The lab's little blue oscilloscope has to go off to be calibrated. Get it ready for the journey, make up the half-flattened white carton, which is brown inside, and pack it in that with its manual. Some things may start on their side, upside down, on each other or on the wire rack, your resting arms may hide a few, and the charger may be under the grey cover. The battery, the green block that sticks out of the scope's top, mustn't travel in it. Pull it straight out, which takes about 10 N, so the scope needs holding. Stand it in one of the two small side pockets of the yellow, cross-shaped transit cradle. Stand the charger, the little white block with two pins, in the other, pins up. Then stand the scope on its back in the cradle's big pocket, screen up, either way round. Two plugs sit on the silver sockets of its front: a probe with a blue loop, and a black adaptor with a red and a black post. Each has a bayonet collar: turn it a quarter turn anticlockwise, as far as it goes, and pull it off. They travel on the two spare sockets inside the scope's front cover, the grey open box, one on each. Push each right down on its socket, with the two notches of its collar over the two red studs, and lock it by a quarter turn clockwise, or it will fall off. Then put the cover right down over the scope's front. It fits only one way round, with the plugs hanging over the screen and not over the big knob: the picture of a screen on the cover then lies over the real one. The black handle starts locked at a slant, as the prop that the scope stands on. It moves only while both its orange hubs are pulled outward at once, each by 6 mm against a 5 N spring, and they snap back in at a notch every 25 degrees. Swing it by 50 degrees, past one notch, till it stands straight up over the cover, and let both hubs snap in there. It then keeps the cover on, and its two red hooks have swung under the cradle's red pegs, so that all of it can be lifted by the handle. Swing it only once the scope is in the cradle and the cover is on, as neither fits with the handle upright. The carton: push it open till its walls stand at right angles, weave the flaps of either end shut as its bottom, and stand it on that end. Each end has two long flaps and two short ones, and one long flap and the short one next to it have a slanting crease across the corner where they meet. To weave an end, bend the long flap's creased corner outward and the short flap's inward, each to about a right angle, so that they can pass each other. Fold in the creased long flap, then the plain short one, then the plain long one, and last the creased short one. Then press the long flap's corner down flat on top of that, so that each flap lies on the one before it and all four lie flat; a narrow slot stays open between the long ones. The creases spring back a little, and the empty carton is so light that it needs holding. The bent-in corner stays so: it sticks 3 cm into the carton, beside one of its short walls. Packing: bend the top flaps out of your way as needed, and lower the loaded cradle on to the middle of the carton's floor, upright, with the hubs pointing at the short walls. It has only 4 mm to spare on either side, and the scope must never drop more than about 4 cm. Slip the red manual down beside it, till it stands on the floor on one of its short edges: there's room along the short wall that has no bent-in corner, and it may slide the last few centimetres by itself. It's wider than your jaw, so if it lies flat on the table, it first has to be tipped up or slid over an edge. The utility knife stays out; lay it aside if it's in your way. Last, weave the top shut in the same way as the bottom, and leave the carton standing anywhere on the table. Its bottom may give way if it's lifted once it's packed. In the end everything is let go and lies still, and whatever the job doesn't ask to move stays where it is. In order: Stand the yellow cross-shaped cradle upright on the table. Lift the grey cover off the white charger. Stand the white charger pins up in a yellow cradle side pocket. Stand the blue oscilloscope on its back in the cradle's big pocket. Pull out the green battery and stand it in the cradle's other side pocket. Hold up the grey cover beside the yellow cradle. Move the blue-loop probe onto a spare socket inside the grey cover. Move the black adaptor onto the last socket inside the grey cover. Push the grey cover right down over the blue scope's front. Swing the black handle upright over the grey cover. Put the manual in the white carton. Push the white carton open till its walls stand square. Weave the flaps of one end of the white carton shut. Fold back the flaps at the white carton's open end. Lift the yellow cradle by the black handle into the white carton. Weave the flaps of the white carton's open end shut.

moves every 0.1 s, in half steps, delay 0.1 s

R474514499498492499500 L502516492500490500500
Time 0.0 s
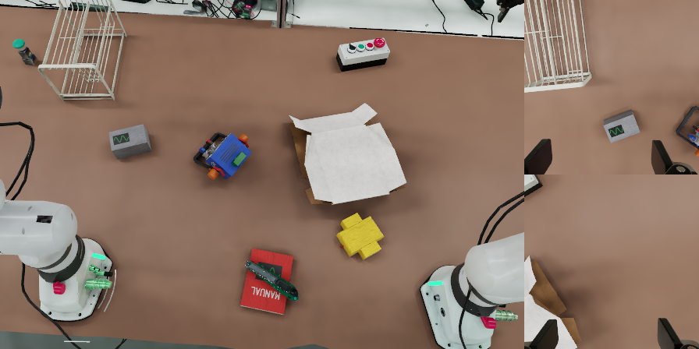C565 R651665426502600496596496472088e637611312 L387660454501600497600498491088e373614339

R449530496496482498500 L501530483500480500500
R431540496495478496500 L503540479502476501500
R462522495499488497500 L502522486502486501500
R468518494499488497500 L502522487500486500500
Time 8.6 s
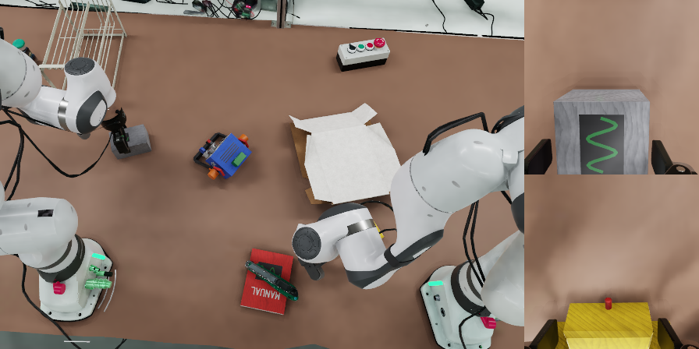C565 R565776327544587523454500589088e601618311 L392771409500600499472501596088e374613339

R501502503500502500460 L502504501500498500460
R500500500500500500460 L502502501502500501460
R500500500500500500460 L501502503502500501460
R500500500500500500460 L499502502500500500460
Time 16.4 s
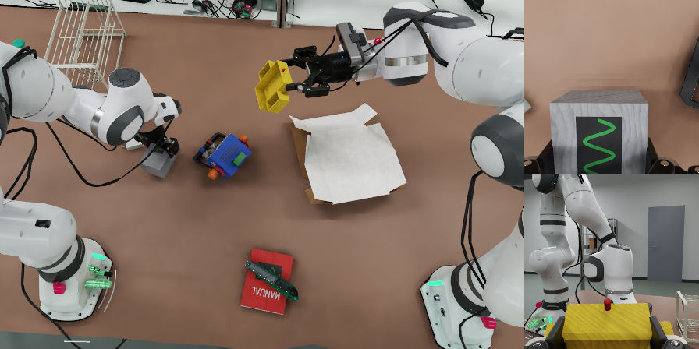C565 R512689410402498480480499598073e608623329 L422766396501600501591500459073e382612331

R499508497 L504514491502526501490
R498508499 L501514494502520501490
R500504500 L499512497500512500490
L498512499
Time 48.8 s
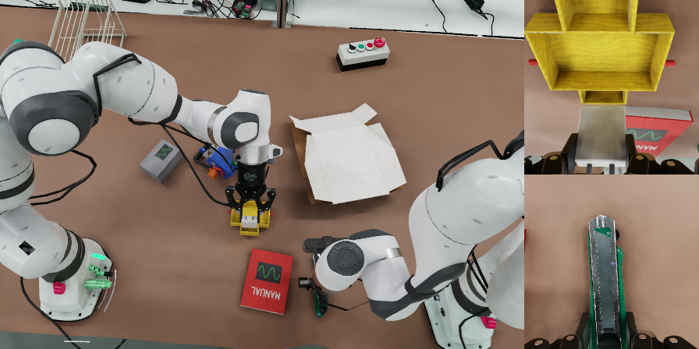C565 R541777295500600500600500501035e604615302 L492757337496575434600500494045e410628347

L499514502507500499490
L498514499507502499490
L498512499
L499514502
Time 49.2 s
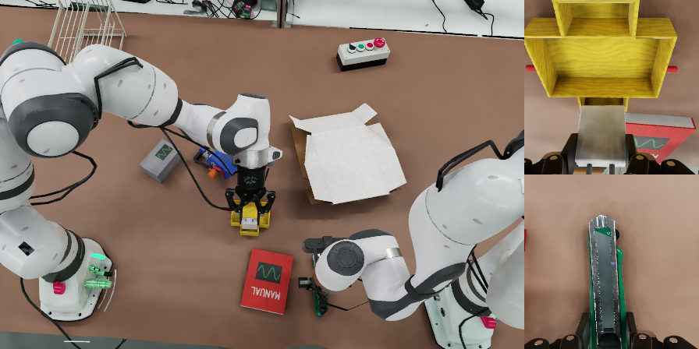C565 R541777295500600500600500501035e604615302 L492759336496577436600500494045e410628346

L499514502
L499518502
L499516502
L499514502
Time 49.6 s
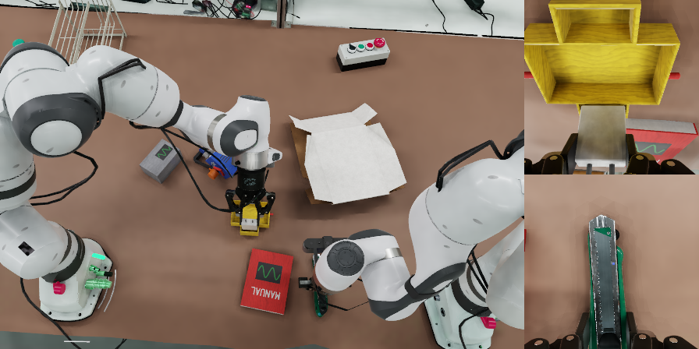C565 R541777295500600500600500501035e604615302 L492762336496577437600500494045e411629347

L501516503
L500520504
L500518504
L499516502
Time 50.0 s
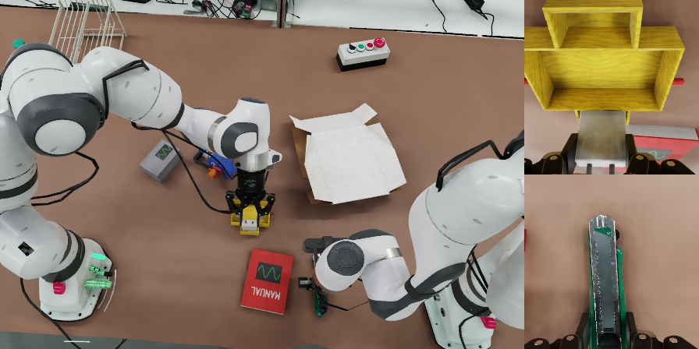C565 R541777295500600500600500501035e604615302 L492764336496577437600500494045e412630348

L501514503
L501514503
L501516503
L501514503
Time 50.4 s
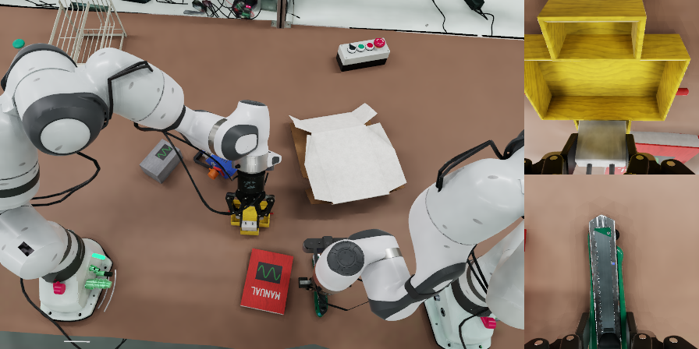C565 R541777295500600500600500501035e604615302 L492766337496577437600500494045e413631349

L499516502
L500510500
L502504501
L501504503
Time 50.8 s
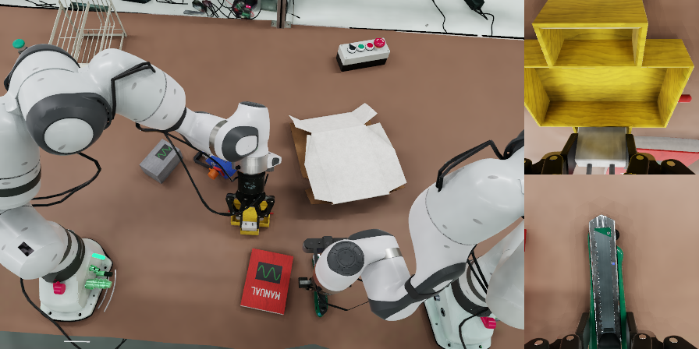C565 R541777295500600500600500501035e604615302 L492768337496577437600500493045e413632350

L499504502
L499504502
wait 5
R500502500498502499522 L499504502502500501514
R500502500498502499522 L499504502502500501513
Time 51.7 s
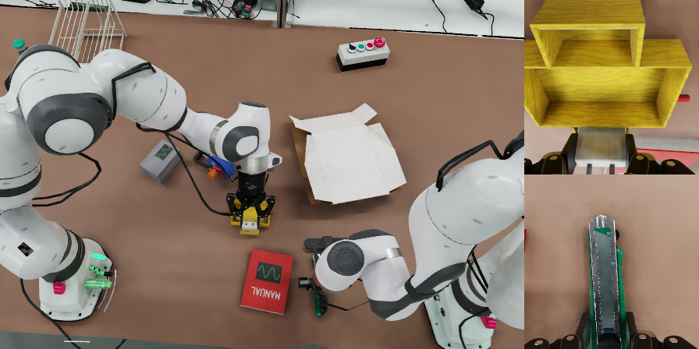C565 R541777295500600500600500501035e604615302 L492768337496577437600500493045e414632350

R500502500500500500522 L499504502502500501513
R500498500500498500515 L501500498500500500507
R499496502500500500505
hold
